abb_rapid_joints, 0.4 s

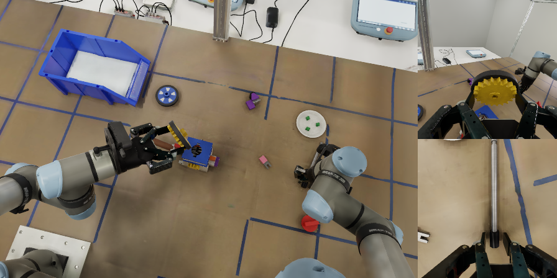R joints 67 -73 125 -142 -90 -7, 473 -423 18, -2 1 -100, -27 -96 0, 36. L joints -96 -98 -140 33 48 2, 454 11 284, 59 -74 -32, -69 -67 27, 78. Camera 256 -122 972, 30 7 -95, 22 -98 0
T_ROB_R: MoveAbsJ [67.0,-73.1,125.5,-141.8,-89.6,-7.0], vmax, fine, tool0;
T_ROB_R: g_MoveTo 35.9;
T_ROB_L: MoveAbsJ [-96.1,-98.5,-140.1,32.6,47.7,2.2], vmax, fine, tool0;
T_ROB_L: g_MoveTo 77.8;

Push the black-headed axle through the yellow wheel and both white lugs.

T_ROB_R: MoveAbsJ [67.1,-72.5,125.5,-142.4,-89.6,-7.4], vmax, fine, tool0;
T_ROB_R: g_MoveTo 0.3;
T_ROB_L: g_MoveTo 52.6;
